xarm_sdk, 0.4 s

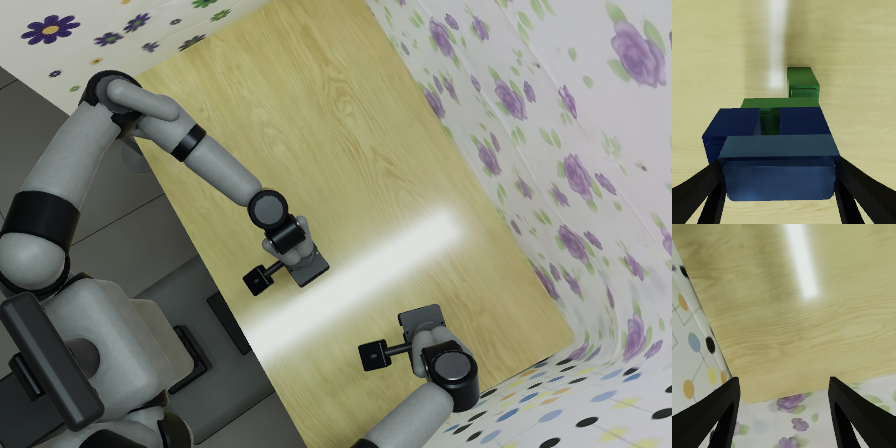R 406 -264 335, -1 1 -100, 33 94 0, 55. L 315 -21 183, -1 -1 -100, -1 100 -1, 63. Camera 321 -143 1512, 6 10 -99, 82 -57 0
right.set_servo_cartesian([405.9, -264.0, 335.1, 179.8, -0.5, 160.7])
right.set_gripper_position(515)
left.set_servo_cartesian([314.6, -20.5, 183.0, -179.5, -0.4, -179.5])
left.set_gripper_position(591)

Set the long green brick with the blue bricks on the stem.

right.set_servo_cartesian([405.8, -264.1, 334.8, 179.8, -0.5, 160.7])
right.set_gripper_position(525)
left.set_servo_cartesian([311.8, -12.0, 181.3, -179.7, -0.1, -180.0])
left.set_gripper_position(482)
